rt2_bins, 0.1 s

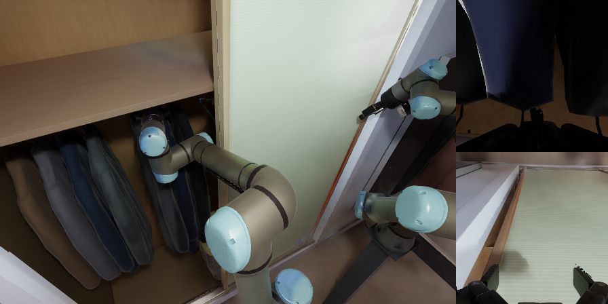R 372 -357 1418, 47 1 -88, -1 100 0, 88. L 722 483 1511, 95 -21 -23, 21 98 -2, 0. Camera -155 615 2063, 64 -34 -69, -47 -88 0

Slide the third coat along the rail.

0 128 128 128 128 128 128 0 128 124 128 126 128 124 255
